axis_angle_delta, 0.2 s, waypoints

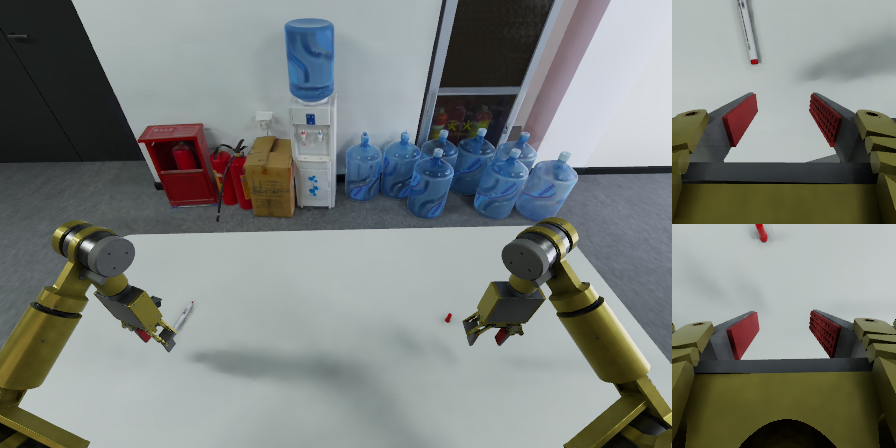R 426 -355 114, 1 0 -100, -1 -100 0, 58. L 428 417 105, 1 -1 -100, -35 -94 0, 59. Base. Camera 60 1 827, 73 -1 -68, 0 -100 0

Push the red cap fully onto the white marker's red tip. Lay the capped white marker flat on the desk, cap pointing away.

right position: 0.0 0.0 0.0; rotation: -0.09 -0.99 -0.07 0.1; gripper: 6.0
left position: 0.0 0.0 0.0; rotation: 0.34 -0.52 -0.78 0.1; gripper: 6.0
base: 1.0 0.3 0.0
